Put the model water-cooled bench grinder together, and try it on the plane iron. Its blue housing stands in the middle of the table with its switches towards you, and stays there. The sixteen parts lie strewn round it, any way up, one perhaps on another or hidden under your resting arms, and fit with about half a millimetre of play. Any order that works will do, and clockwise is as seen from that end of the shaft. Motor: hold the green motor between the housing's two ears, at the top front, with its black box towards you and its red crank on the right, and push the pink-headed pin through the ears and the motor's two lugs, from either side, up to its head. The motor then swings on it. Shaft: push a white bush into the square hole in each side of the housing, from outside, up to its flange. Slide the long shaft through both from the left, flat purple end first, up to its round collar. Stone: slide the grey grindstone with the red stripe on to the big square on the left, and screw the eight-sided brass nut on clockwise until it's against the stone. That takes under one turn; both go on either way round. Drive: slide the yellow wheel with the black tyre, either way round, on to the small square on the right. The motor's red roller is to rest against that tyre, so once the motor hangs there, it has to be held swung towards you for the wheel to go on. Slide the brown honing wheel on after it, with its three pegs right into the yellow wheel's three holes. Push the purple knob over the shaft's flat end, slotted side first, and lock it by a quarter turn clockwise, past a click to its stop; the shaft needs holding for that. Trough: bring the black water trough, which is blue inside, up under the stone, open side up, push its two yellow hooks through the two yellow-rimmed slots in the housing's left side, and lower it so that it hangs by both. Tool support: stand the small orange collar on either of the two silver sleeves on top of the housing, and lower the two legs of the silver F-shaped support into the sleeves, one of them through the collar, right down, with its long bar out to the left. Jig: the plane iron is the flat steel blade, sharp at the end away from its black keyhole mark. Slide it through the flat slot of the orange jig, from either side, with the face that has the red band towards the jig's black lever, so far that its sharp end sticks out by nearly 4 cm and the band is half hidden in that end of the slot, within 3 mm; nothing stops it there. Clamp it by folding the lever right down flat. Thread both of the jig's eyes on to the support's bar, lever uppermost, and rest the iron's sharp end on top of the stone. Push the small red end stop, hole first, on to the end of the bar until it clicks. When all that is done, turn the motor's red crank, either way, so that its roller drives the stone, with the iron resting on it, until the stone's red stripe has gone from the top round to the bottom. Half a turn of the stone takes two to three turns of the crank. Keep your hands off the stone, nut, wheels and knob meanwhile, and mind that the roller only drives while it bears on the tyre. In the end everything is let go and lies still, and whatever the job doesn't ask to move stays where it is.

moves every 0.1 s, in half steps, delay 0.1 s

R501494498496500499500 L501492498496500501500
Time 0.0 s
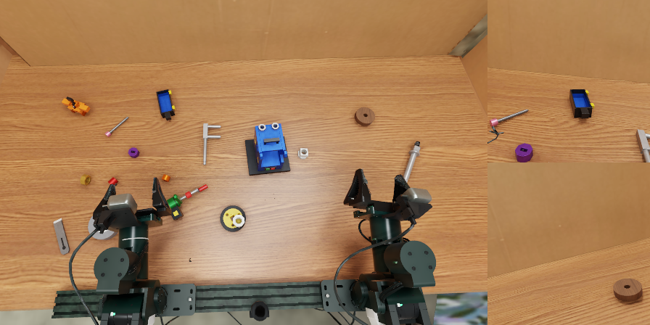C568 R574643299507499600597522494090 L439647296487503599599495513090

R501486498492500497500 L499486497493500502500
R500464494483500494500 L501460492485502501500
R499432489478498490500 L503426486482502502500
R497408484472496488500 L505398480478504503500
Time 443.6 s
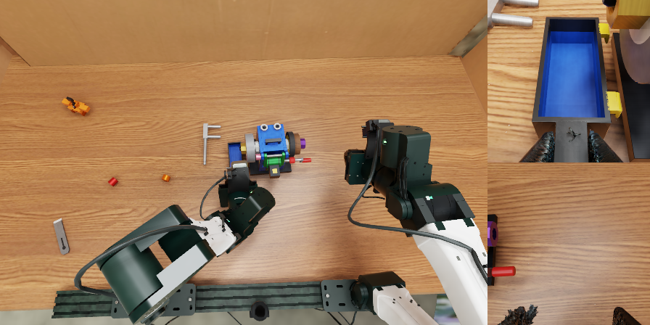C568 R565649313499577564600500502039 L495689316494549587600497509016

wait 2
L511502499
L524500498499502502490
L534498501
L536500500501500503490
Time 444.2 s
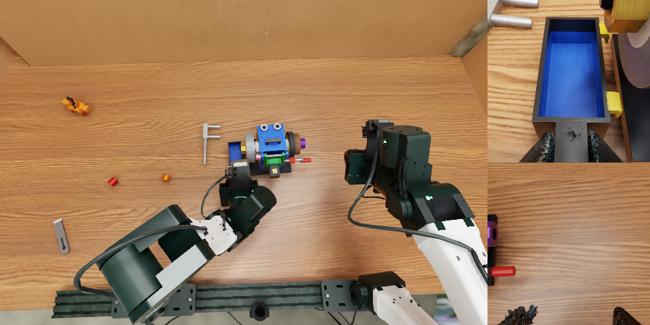C568 R565649313499577564600500502039 L496688317493549587600498509016

L535506497
L537510496
L543510498
L547510497501506498490
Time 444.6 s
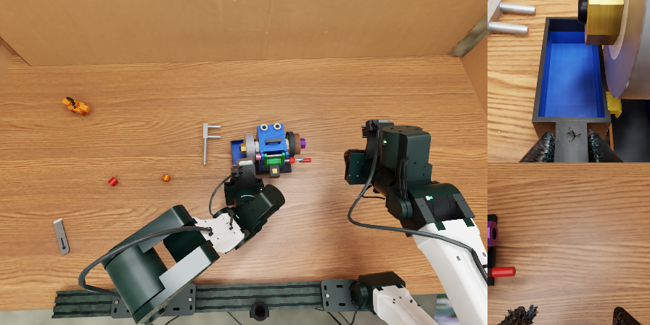C568 R565649313499577564600500502039 L498687317489548587599501512016

L547502497499510496490
L546496495498512495490
L546488495498512495490
L546482495498512493490
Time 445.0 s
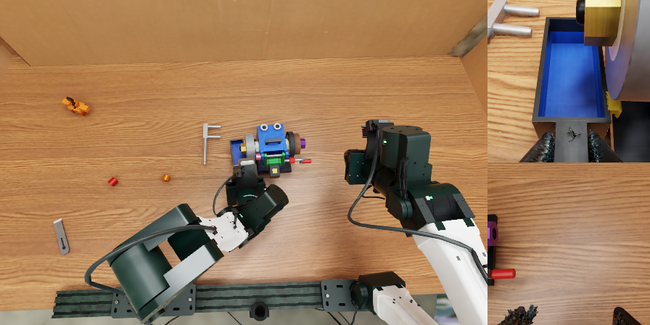C568 R565649313499577564600500502039 L498687317486548587599503514016

L546478495499512491490
L546476495499512489490
L546472497502512488490
L547472497503512486490
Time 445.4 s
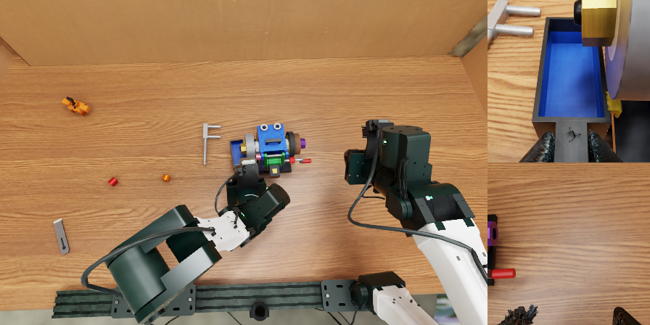C568 R565649313499577564600500502039 L498686317485549586599506514016

L547474499503512486490
L547476499503512486490
L547478499502512488490
L547478499502512488490
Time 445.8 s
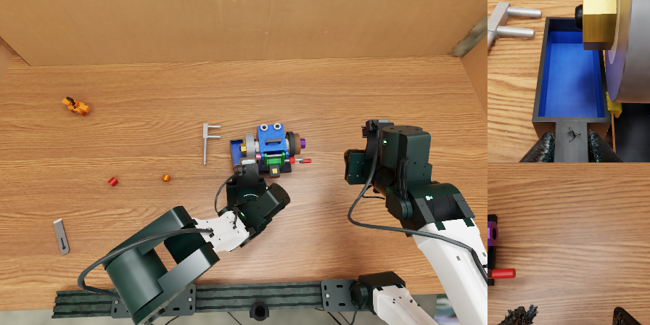C568 R565649313499577564600500502039 L498686317485549586599506514016

L547478499503512486490
L545478499503512486490
L544478500502510488490
L542478500502510488490
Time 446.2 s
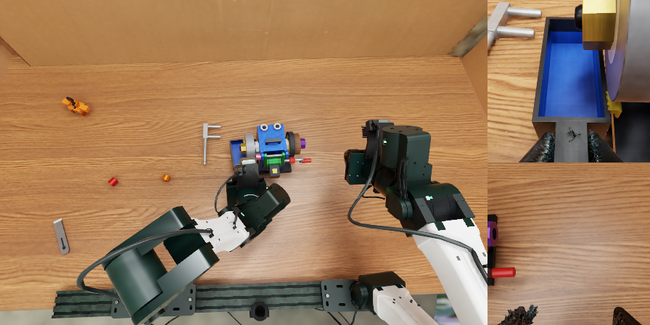C568 R565649313499577564600500502039 L498686317485549586599506514016

L542478502503510486490
L542480502503510486490
L542480502503510486490
L542480502503510486490
L542480502503510486490
L542480502503510486490
L542480502503510486490
L542480502503510486490
L542480502503510486490
L500500500500500500490
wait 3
L508498501
L513496500501504496490
L516494501501506496490
L521494501501506496490
L525492500502508494490
L529492502503510492490
L534490501501510492490
L538490500501512492490
L542488502501512490490
L548486502502514488490
L548484502502514488490
L548482502502514488490
L548480502502514488490
L548478502502514488490
L548478502502514488490
L550478502502514488490
L550478502502514488490
L548478502502514488490
L548478502502514488490
L550478502502514488490
L550478502502514488490
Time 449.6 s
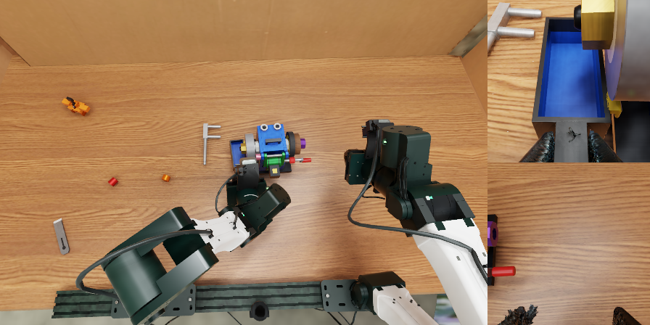C568 R565649313499577564600500502039 L498686317485549586599507514016

L550476502502514488490
L550478502502514488490
L550478502502514488490
L550478502502514488490
L550478502502514488490
L550478502502514488490
L500500500500500500490
hold
hold
hold
L508496501501502498490
L515496501501504496490
L521494501502506494490
L525492500502508494490
L532490500503510492490
L536488500503512492490
L542488500501512490490
L546486501502514488490
L548484502502514488490
L549482500502514488490
L549478500502514488490
L549476500502514488490
L549476500502514488490
L549476500502514488490
L551476500502514488490
L551476500502514488490
L550476502502514488490
L550476502502514488490
L550476502502514488490
L550476502502514488490
L550476502502514488490
L550476502503514486490
L550476502502514488490
L551478500502514488490
L550476502503514486490
L500500500500500500490
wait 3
L506498500
L511496499501502498490
L515494501501504496490
L517494500
L521492501501504496490
L525490502502506494490
L527490501502506494490
L531488502501508492490
L535486502501508492490
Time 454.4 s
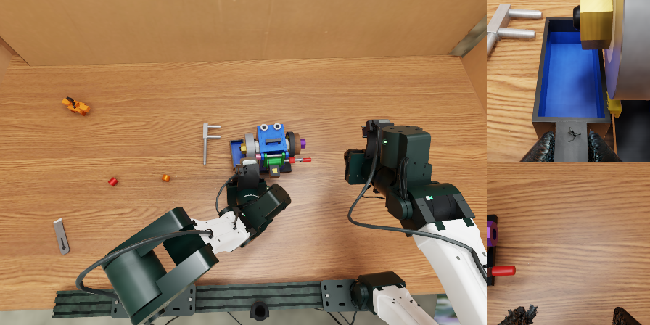C568 R565649313499577564600500502039 L498685316484549586599508514016

L537486502501510492490
L542484502501510490490
L546484503502510488490
L548482502502512488490
L552480503502512488490
L556480502503514486490
L560478504503514486490
L558478503503514486490
L558476503503514486490
L558474503503514486490
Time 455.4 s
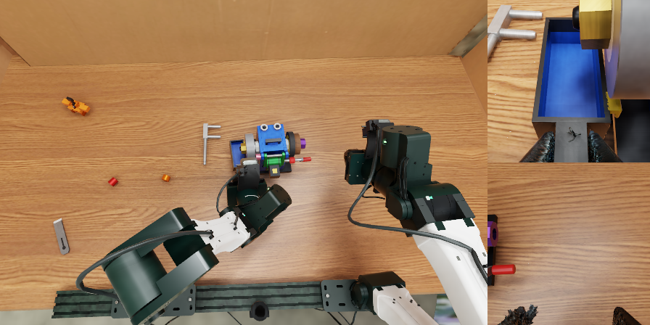C568 R565649313499577564600500502039 L498685316484549586599509514016

L558474505503514484490
L559472506501514484490
L558470505501514484490
L559470506501514484490
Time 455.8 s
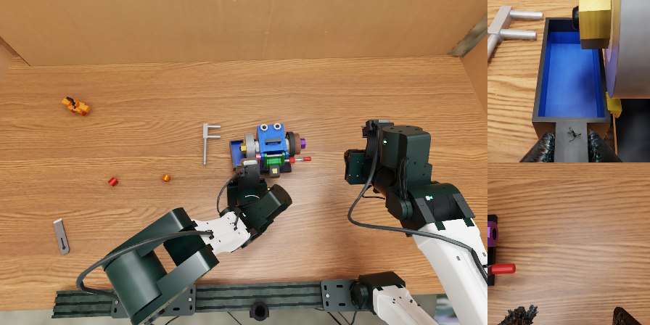C568 R565649313499577564600500502039 L498685316484549586599509514016

L559468506503514484490
L561468506504514482490
L564470505504514482490
L568470506504514482490
L570470507504514482490
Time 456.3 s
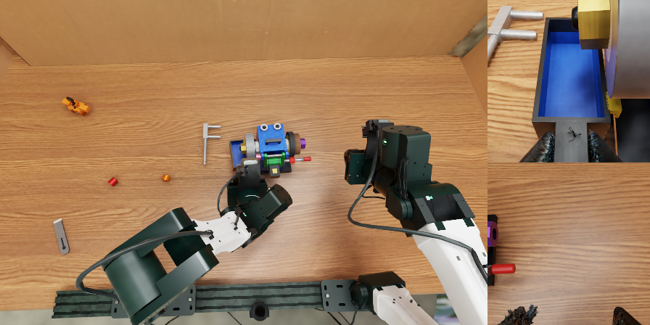C568 R565649313499577564600500502039 L498685316483549586599510514016

L570472507502514482490
L570472507503514480490
L570472507505514480490
L570472507505514480490
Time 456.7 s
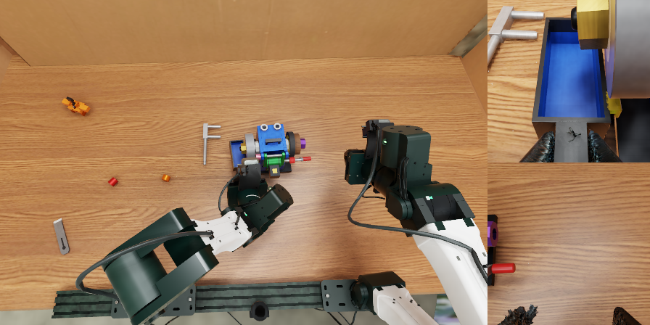C568 R565649313499577564600500502039 L498685316483549585598511514016

L570472507505514480490
L570472507505514480490
L570472507505514480490
L570472507503514480490
L570472507503514480490
L570472507505514480490
L570472507505514479490
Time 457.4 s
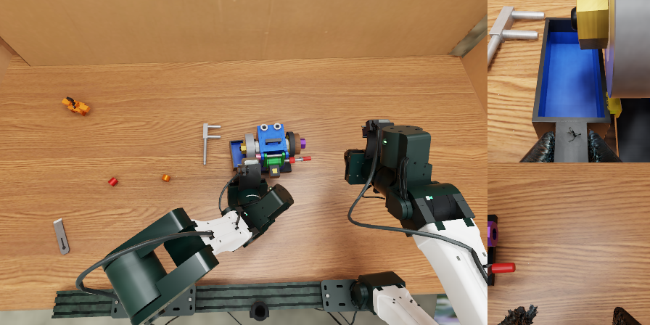C568 R565649313499577564600500502039 L498685316482549585598511514016

L570472507505514479490
L570472507505514480490
L500500500500500500490
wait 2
L504498499
L504498499
L504500499
L510500501
L516500503500504500490
L520502503500506500490
L526502505501508498490
L532502507499510497490
L536504506499510497490
L542504508499512497490
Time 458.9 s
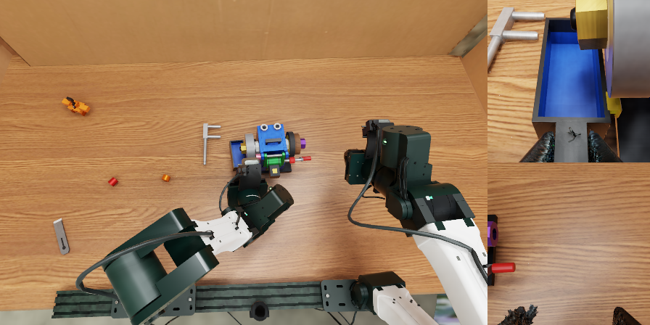C568 R565649313499577564600500502039 L498685316482549585598512514016

L548506508499514497490
L548506508499512496490
L548506508498512495490
L548504508498512493490
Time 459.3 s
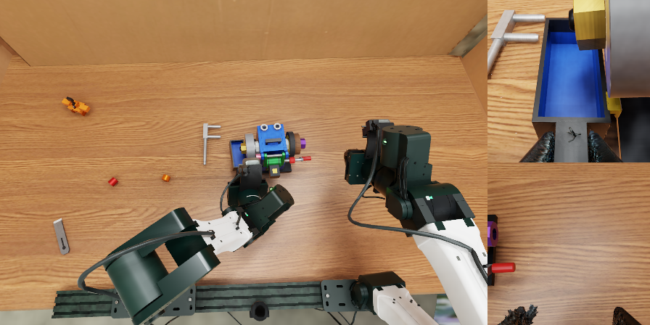C568 R565649313499577564600500502039 L498685316482548586598514513016

L548504508496512492490
L548504508496512492490
L548504508496512492490
L548504508497512490490
L548504508497512490490
L548504508496512492490
L548504508496512492490
L548504508497512490490
L548504508497512490490
L548504508496512492490
L500500500500500500490
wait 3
L508500501501502496490
L513498500500504494490
L516498501501504492490
L521498501499506489490
L527496503501506485490
L531496502501508484490
L535496503500510481490
L539494503501510479490
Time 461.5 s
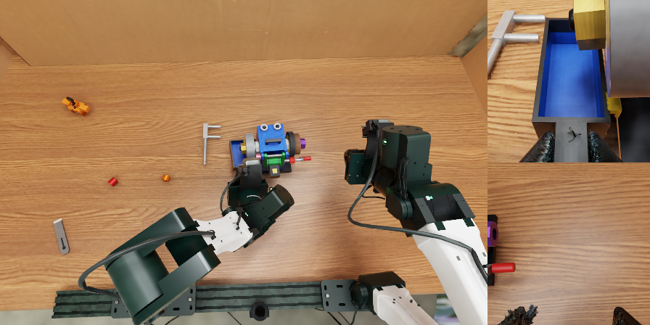C568 R565649313499577564600500502039 L498685316482548586598514513016

L544494502501512479490
L549492504500514477490
L549488504500514477490
L547482504501512479490
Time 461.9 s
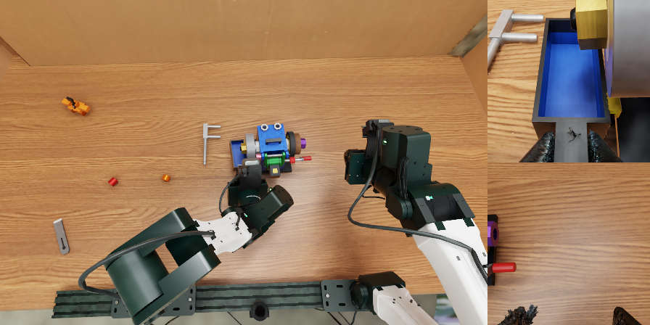C568 R565649313499577564600500502039 L498685316483548586598512513016

L546484503500512481490
L546484503500512481490
L546482503500512481490
L546482503500512481490
L546482503500512481490
L546482503500512481490
L546482503500512481490
L546482503500512481490
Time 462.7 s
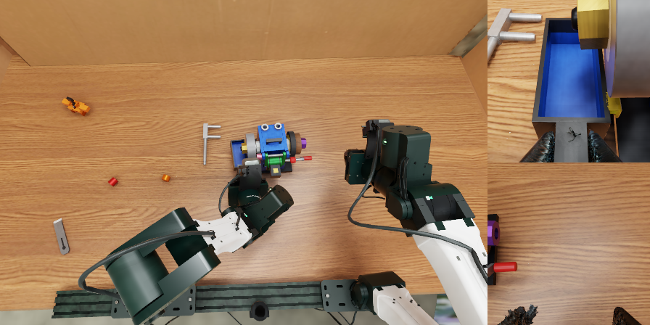C568 R565649313499577564600500502039 L498685316483548586599510513016

L546482503500512481490
L546482503500514483490
L546482503500514483490
L546482503500514483490
L546482503500514483490
L500500500500500500490
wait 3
L508498501501502496490
L515496501500504494490
L520494503501506492490
L525492502501508490490
L531492502502508488490
L537490504501510485490
L541490504501512484490
L547488505502514482490
L547486505502514482490
L547484504501514484490
L546482503501512485490
L545480505501512485490
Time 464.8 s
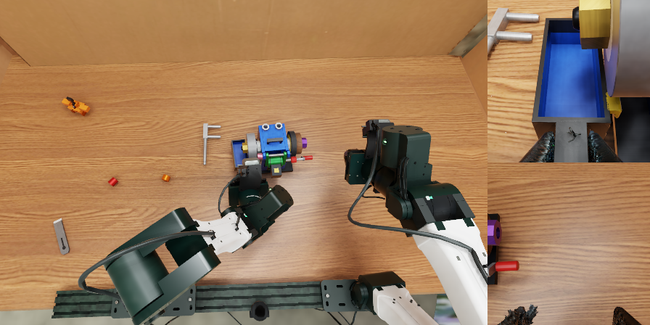C568 R565649313499577564600500502039 L499685316484548586599509513016

L545478505501512485490
L545478505501512485490
L545478505501512485490
L545478505501512485490
L545478505501512485490
L545478505501512485490
L545478505501512484490
L545478505501512485490
L545480505501512485490
L545478505501512485490
L545478505501512485490
L545478505501512484490
L545478505501512485490
L500500500500500500490
hold
hold
hold
L508498501501502498490
L515496501501504496490
L518494502500506494490
L525492502501506492490
L531492502501508490490
L535490503502510488490
L541488504500512487490
L546488503501512485490
L547486504501512485490
L547482504501512485490
L547480504501512485490
L547478504501512485490
L547478504501512485490
L549478504501512485490
L549478504501512485490
L549478504501512485490
L549478504501512485490
L549478504501512485490
L549478504501512485490
L549478504501512484490
L549478504501512484490
L547478504501512485490
L547478504501512485490
L549478504501512485490
L549478504501512485490
L500500500500500500490
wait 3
L506498500
L511496499501502498490
L513494500
L516494501501504496490
L520492503500504494490
L523492501500506494490
L527490503501506492490
L531490502501506492490
L533488503501508492490
L537486502501508490490
L541486504501508490490
L543484504502510488490
L547482504502510488490
L549482504503510486490
L554480504501512485490
L558480505501512485490
L558478505501512484490
L558476505503512484490
L558476505503512484490
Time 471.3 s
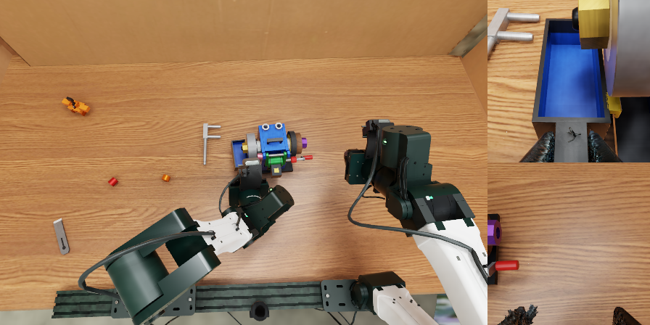C568 R565649313499577564600500502039 L499685316484548586599509513016

L556474504503512484490
L556472504503512484490
L556472504503512484490
L558470505503512484490
L558468505501512484490
L559468506501512484490
L561470506504512482490
L566470506504514482490
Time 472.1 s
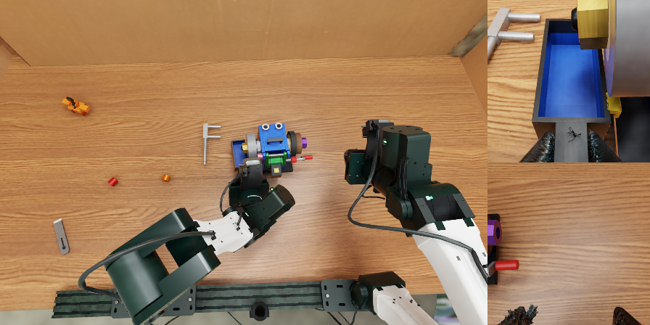C568 R565649313499577564600500502039 L499685316483548586599511513016

L568472506504514482490
L568472506505514480490
L568472506504514482490
L568472506504514482490
L568472506505514480490
L568472506504514482490
L568472506504514482490
L568472506505514480490
L568472506505514480490
L568472506504514482490
L568472506504514482490
L568472506505514480490
L568472506505514480490
L568472506504514482490
L500500500500500500490
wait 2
L504498499
L504498499
L504498499
L510500501
L516500503500504500490
L520500503
L526502505501506498490
L532502507499508497490
L536502506498510499490
L542502508498510499490
L547504510499512497490
L547504510499512497490
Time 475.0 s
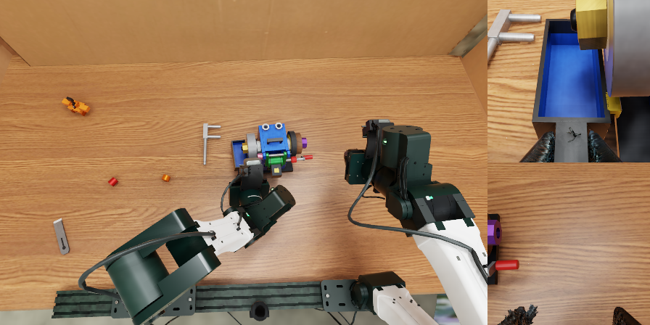C568 R565649313499577564600500502039 L499685316482548586598512513016

L546504507498512495490
L546504507498512493490
L546504507498512493490
L546504507498512493490
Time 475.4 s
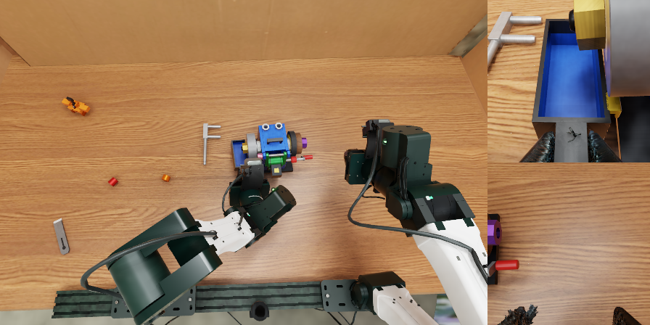C568 R565649313499577564600500502039 L499685316482547586598514513016

L546504507498512493490
L546504507498510493490
L546504507499510491490
L546504507499510491490
